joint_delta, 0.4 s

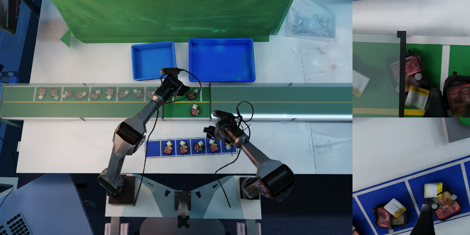R joints 34 85 -52 0 61 48, 209 -157 92, -2 -1 -100, -24 -97 1, 57. L joints -35 126 -110 8 67 -38, 424 45 86, 21 0 -98, 3 -100 1, 41. Camera 13 2 1231, 24 3 -97, 2 -100 -2

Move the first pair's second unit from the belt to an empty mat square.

R500500500500500500499 L476362731514411459467
